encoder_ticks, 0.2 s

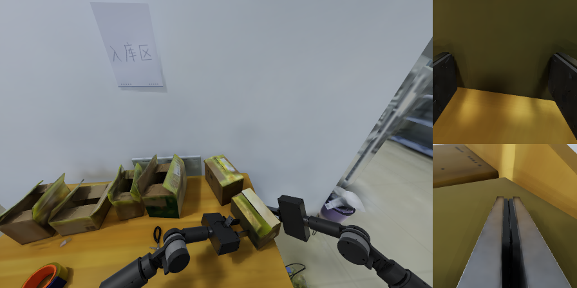R joints 107 -65 56 97 47 -37 -101, 541 -243 70, 62 62 -48, -43 -24 -87, 0. L joints -95 -103 147 -84 -14 35 2, 469 -111 48, 33 -84 -43, -85 -47 26, 57. Torso joints 490. Base. Head 0 32. Camera 143 1 680, 85 0 -53, 0 -100 0
3266,1312,2684,3153,2581,1623,902,0,968,877,3723,1089,1884,2444,2074,57,490,0,0,2048,2048,2411

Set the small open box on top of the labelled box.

3286,1316,2693,3191,2564,1582,943,0,957,872,3723,1042,1897,2500,2048,56,490,0,0,2048,2048,2410
